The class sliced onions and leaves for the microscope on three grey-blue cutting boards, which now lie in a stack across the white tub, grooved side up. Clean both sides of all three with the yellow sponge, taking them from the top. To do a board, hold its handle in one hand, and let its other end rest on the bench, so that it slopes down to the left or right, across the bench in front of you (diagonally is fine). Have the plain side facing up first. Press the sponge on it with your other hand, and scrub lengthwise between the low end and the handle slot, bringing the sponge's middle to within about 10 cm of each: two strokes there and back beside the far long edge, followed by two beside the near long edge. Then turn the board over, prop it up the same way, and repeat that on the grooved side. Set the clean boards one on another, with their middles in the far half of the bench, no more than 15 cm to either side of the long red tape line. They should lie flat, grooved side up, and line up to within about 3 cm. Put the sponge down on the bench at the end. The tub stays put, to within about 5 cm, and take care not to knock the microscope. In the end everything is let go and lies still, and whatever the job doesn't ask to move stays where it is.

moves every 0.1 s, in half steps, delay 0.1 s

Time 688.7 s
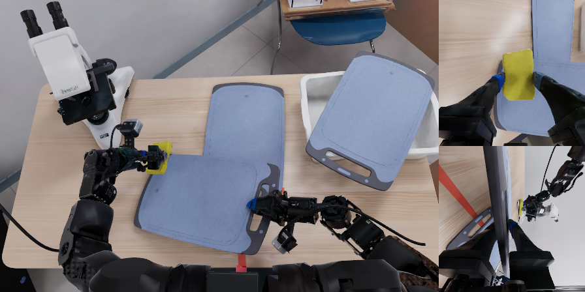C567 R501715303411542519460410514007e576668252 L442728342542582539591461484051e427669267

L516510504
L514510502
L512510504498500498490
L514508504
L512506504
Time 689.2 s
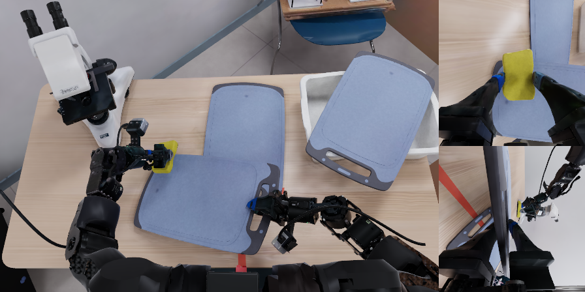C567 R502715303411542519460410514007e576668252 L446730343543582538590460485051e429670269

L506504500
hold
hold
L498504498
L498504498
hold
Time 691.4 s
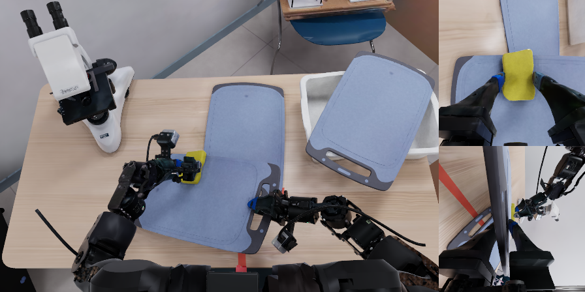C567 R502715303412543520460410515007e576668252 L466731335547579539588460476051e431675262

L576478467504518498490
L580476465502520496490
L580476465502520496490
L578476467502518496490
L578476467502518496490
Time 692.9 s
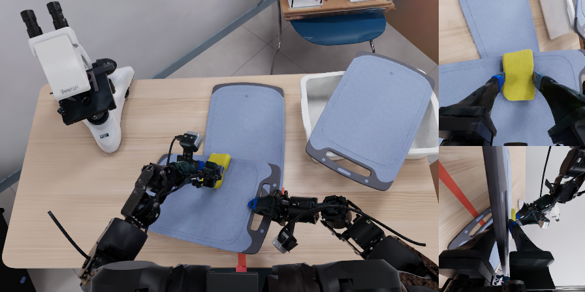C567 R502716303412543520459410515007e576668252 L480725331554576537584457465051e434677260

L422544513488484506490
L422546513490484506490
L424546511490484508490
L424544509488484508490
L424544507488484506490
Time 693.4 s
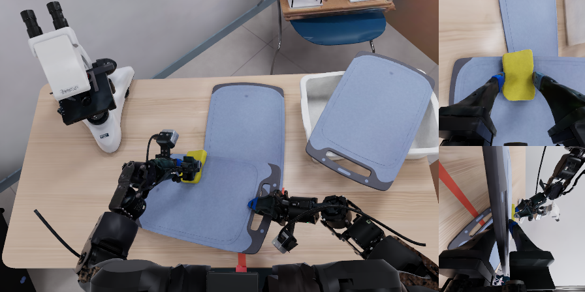C567 R502716303412543520459410515007e576668252 L464733337548578540588458478051e433675263

L422544509488484506490
L424546507488484506490
L480520490492496504490
L538496476498508500490
L570480469502518498490
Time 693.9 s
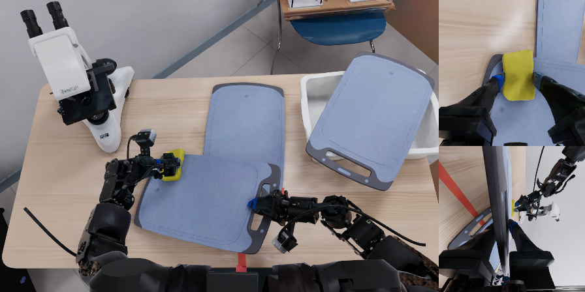C567 R502716303412543520459410515007e576668252 L450738339540582541591460490051e433674267

L576478465502520496490
L578478465502520496490
L574478465502518498490
L574478465502518498490
L578476467504520498490
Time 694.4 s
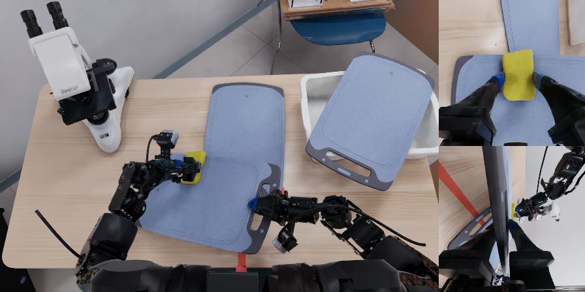C567 R502716303412543520459410515007e576668252 L466731335547579539588460477051e432676261

L578476467504520496490e518516486
L580476467502520496490e522516488
L578476467502518496490
L576474467502518496490
L576476465502518496490
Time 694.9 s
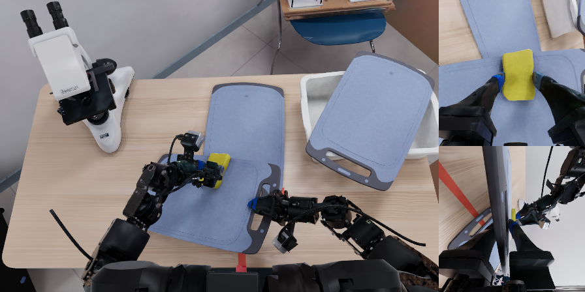C567 R502716303412543520459410515007e576668252 L483724330553577537584460463051e435678259

L576476467504518496490
L576474467504518496490
L524498484498506498490
L470522500492494500490
L436536511490488504490
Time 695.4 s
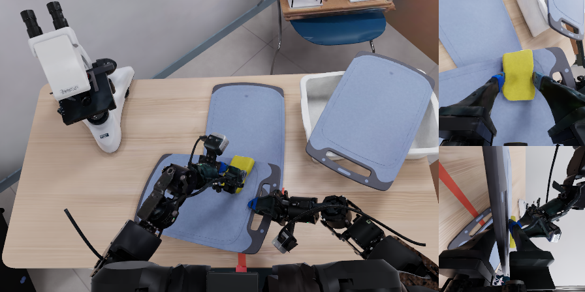C567 R502716303412543520459410515007e576668252 L496718326559573534578458454051e438679259

L422544515490484508490
L424544513490484506490
L428542513490484504490
L424544513490484506490
L422544513490484506490
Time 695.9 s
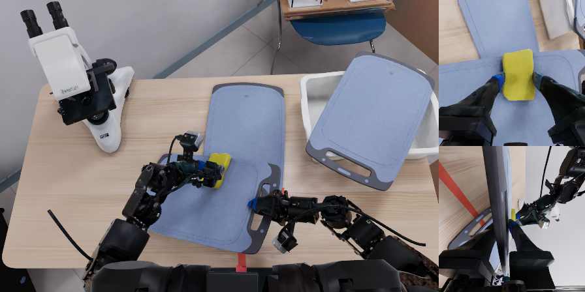C567 R502716303412543520459410515007e576668252 L480725331554576537584457465051e435678259

L424544511490484506490
L424546511488484508490
L424546511488484506490
L422544509488484506490
L422544507488484506490
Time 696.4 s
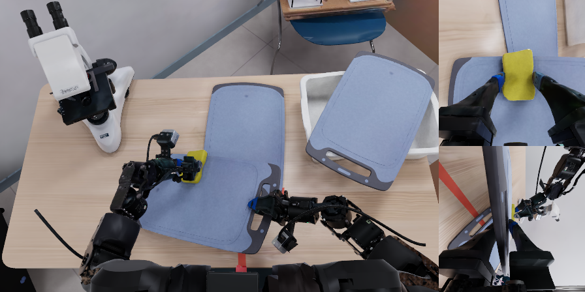C567 R502716303412543520459410515007e576668252 L464733337548578540588457478051e434676262

L428544507488486506490
L436540505488488506490
L450534501490490506490
L462494486494496504490
L466458474
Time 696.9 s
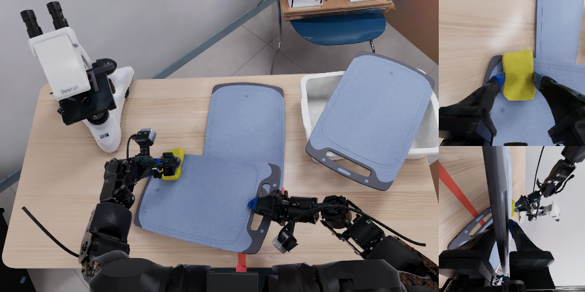C567 R502716303412543520459410515007e576668252 L448739339541582539591459491051e433674267

L476464480
L490484496
L504502496
L504504494
L504504496
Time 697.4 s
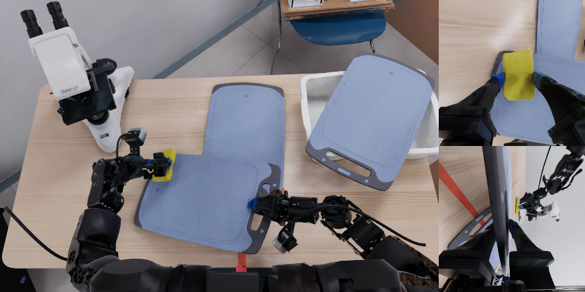C567 R502716303412543520459410515007e576668252 L444734337540583539591461491051e429673264

L504504496
L504502496
L502502498
hold
hold
hold
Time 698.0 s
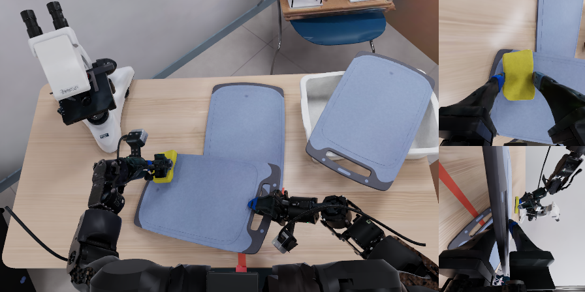C567 R502716303412543520459410515007e576668252 L444734337540583539591460491051e429673262

hold
L492494472
L485488442
L477490428
L477496428
L479500428
L479504432
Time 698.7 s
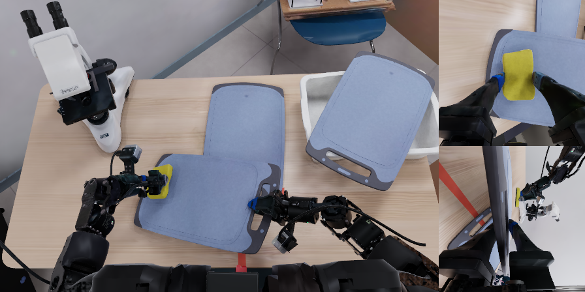C567 R502716303412543520459410515007e576668252 L442733323541583538591460490051e423671251

L479512434
L481518432
L481522432
L495530456
L508536482
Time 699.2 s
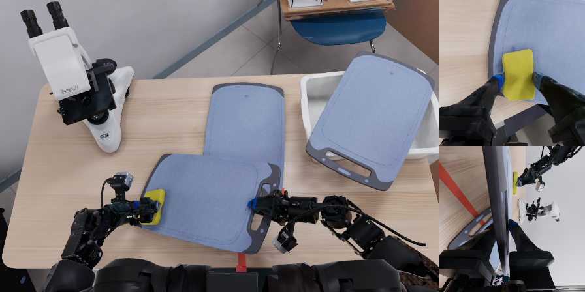C567 R502716303412543520459410515007e576668252 L437737307540583538591460491051e420667239

L536510490502504498490
L560486481502512498490
L578474473504518496490
L578474467504520494490
L578474463502520494490
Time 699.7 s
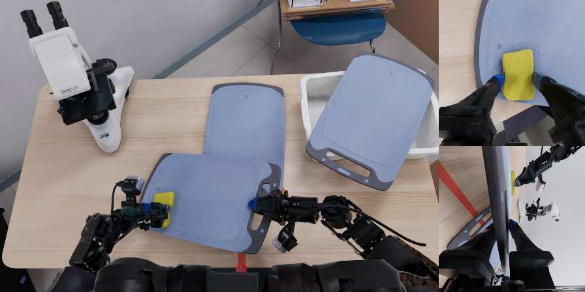C567 R502716303412543520459410514007e576668252 L446735306542581540591461484051e420667236

L578476463502518496490e508500476
L580476463502518496490e512504478
L580474463502518494490
L580472463500520494490
L580474463500520494490
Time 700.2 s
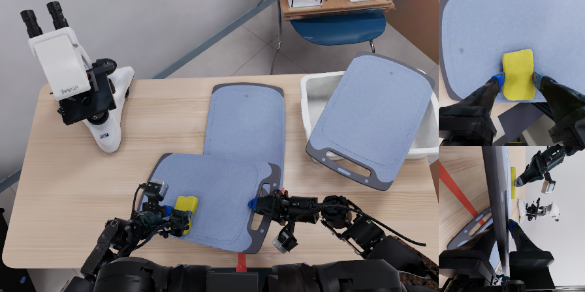C567 R502716303412543520459410514007e576668252 L462727302548579539587461470051e422667231

L582472465502518494490
L578474463502518494490
L580472463502518494490
L580472463500518496490
L580470463500520494490
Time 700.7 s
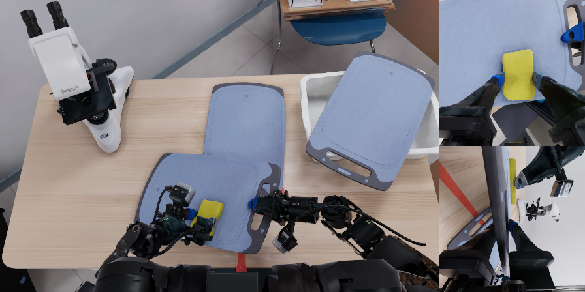C567 R502716303412543520459410514007e576668252 L479720297553576537583462458051e424668230

L528494482496508494490
L472520496492496498490
L436536509492488502490
L422544515490484508490
L420546513488484510490
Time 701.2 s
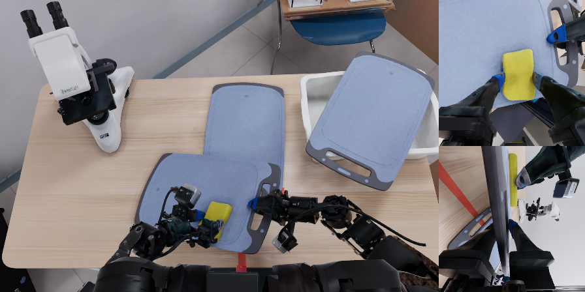C567 R502716303412543520459410515007e576668252 L478720297558574536580457459051e424668230

L420544513490484510490
L420544513490484508490
L420544513490484508490
L418544513490484508490
L418544513490484508490
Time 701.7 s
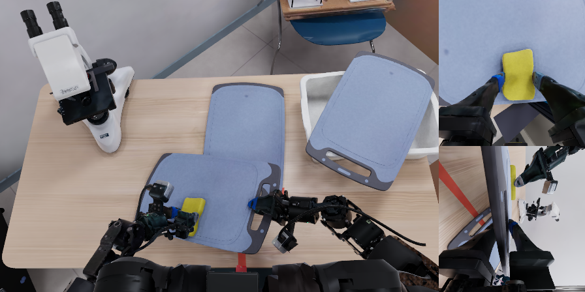C567 R502716303412543520459410515007e576668252 L464727301552576538585456471051e422667232

L418544513488484510490
L420544513488484510490
L420544511488484508490
L420544509488484508490
L420544509488484508490
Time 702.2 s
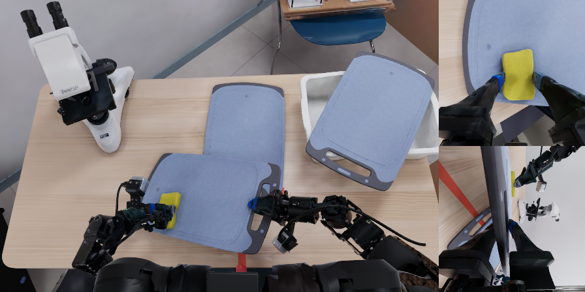C567 R502716303412543520459410515007e576668252 L447735307545579541589457484051e422668235

L474518492492496506490
L530494476498508502490
L566478467502518498490
L576474467502520496490
L578474465502520496490
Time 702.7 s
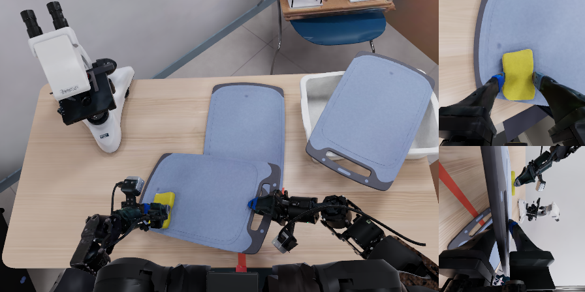C567 R502716303412543520459410515007e576668252 L446735306542581541591461484051e421667235

L578476463502520496490
L578476463502518496490
L580474463502518496490e512504480
L580474463500518494490
L580472463500518492490
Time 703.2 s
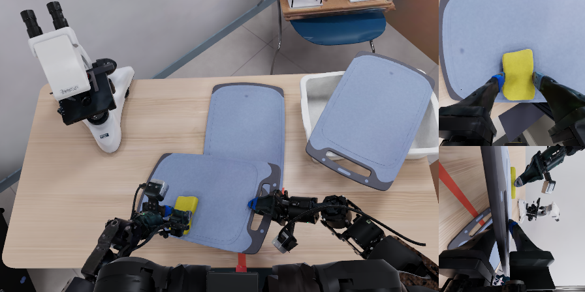C567 R502716303412543520459410515007e576668252 L464727301548578539587461469051e422667231

L580474463502520494490
L580474463502520496490
L580472463500518494490
L582470463500518494490
L580472465502520494490
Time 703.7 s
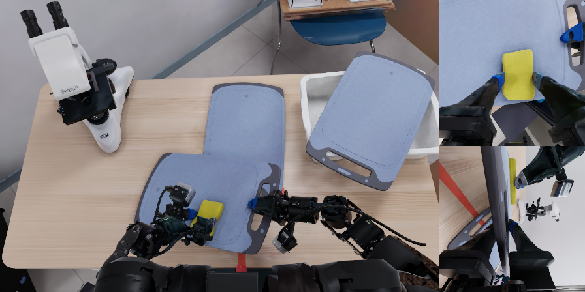C567 R502716303412543520459410515007e576668252 L480719296554576536582462457051e425669230

L528494482496508494490
L472520496492496498490
L436536511492488504490
L422542515490484508490
L420544513490484508490
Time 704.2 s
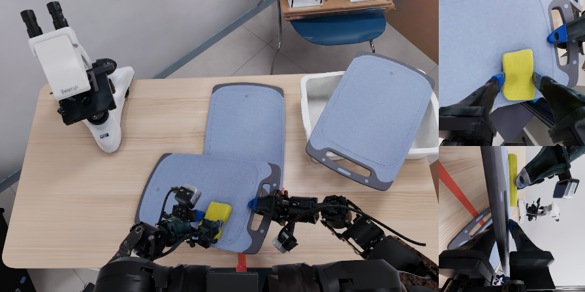C567 R502716303412543520459410515007e576668252 L480720296558573535580457458051e425669230

L420544513490484508490
L420546511488484508490
L420546513488484508490
L420544515490484510490
L418544513490484510490
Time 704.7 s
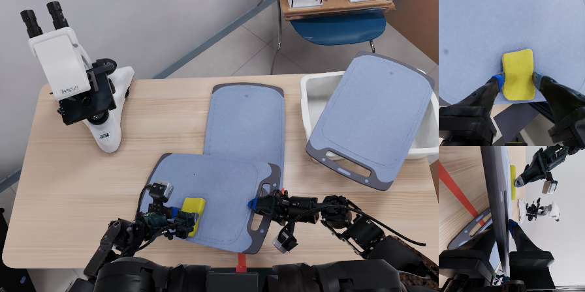C567 R502716303412543520459410515007e576668252 L462728302551577539586457472051e423668232

L418544511490484508490
L418544511488484508490
L418544511488484508490
L418544511488484508490
L420544509488484508490
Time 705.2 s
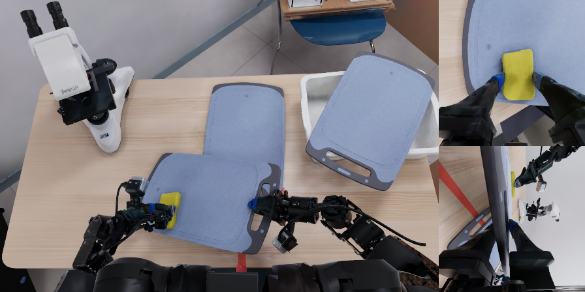C567 R502716303412543520459410515007e576668252 L447735307546579541589457484051e422668235

L438506503490490508490
L456470499492498506490
L466464496
L468472502
L472484494
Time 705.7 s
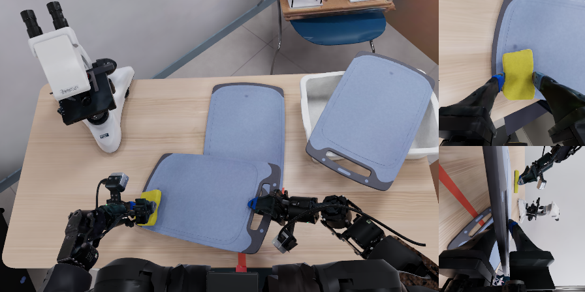C567 R502715303412543520460410515007e576668252 L434733307541583538591460491051e419666237

L476486494
L480488496e502500494
L482492496e504504494
L488494500
L488496498
